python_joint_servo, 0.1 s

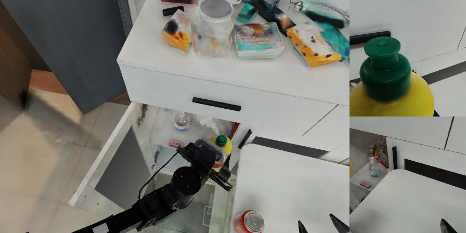R joints -43 45 34 -23 -59 -30, 264 -344 179, 89 33 -32, 34 -94 -2, 84. L joints -50 103 74 18 -19 -2, 406 -86 205, 84 -50 -22, -51 -86 -1, 61. Camera 153 -10 788, 50 9 -86, 17 -99 0
right.servo_j([-0.748, 0.778, 0.593, -0.400, -1.027, -0.522])
right.gripper.move(0.084)
left.servo_j([-0.881, 1.801, 1.298, 0.315, -0.335, -0.039])
left.gripper.move(0.061)

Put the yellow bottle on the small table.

left.servo_j([-0.917, 1.872, 1.399, 0.288, -0.270, -0.022])
left.gripper.move(0.046)
